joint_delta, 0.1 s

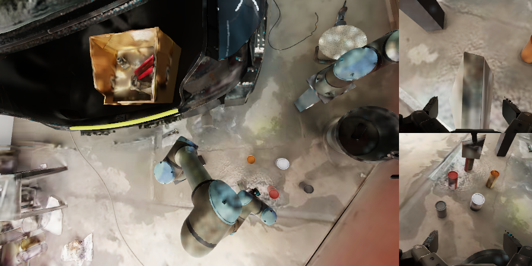R joints 266 -73 123 -135 -126 -90, -449 -419 499, 12 58 -81, 99 -7 10, 87. L joints -66 -47 119 -140 -99 27, -332 225 277, 28 28 -92, 3 -96 -28, 87. Camera -86 63 1444, 21 19 -96, -47 -84 -27

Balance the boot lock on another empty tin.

R500500500500500500501 L502496500501500501501
